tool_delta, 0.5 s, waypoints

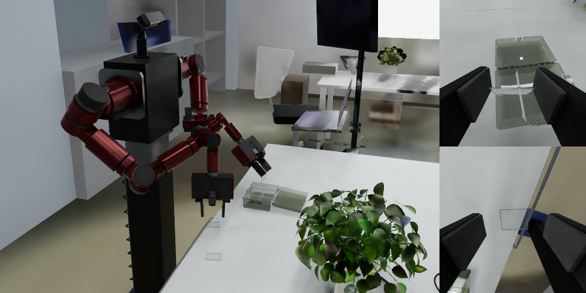R -25 809 1513, 0 100 -5, -100 0 3, 65. L 184 746 1760, 63 70 -34, -46 -1 -89, 47. Camera 866, 0 34 94, 100 0 0

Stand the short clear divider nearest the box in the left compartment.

R500500500500500500501 L483494517513508490496
